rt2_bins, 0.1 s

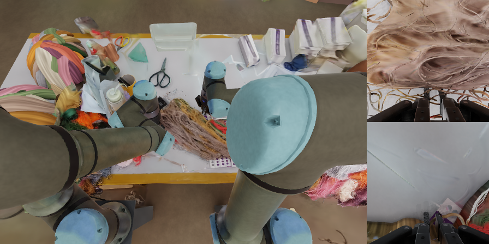R 501 -108 37, -1 0 -100, -66 -75 0, 12. L 416 141 36, -1 0 -100, -74 -67 0, 14. Camera 78 7 813, 42 0 -91, 0 -100 0

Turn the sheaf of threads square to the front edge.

0 128 128 148 128 127 128 101 128 128 148 128 128 128 92
